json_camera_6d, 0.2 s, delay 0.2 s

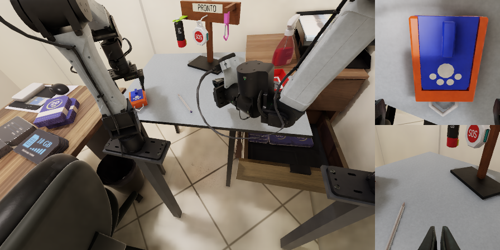R 94 -138 550, -40 -51 76, 88 -44 16, 7. L -228 -140 686, 14 67 73, 95 -29 9, 93. Camera 438, -14 -67 -73
{"right": {"position": [0.094, -0.138, 0.550], "rotation": [-0.257, -0.738, -0.624, 0.880, -0.445, 0.164], "gripper": 0.007}, "left": {"position": [-0.228, -0.140, 0.686], "rotation": [-0.272, -0.680, 0.680, 0.953, -0.290, 0.091], "gripper": 0.093}}

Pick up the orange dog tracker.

{"right": {"position": [0.094, -0.138, 0.550], "rotation": [-0.257, -0.738, -0.624, 0.880, -0.445, 0.164], "gripper": 0.007}, "left": {"position": [-0.220, -0.132, 0.698], "rotation": [-0.252, -0.684, 0.684, 0.958, -0.277, 0.076], "gripper": 0.092}}
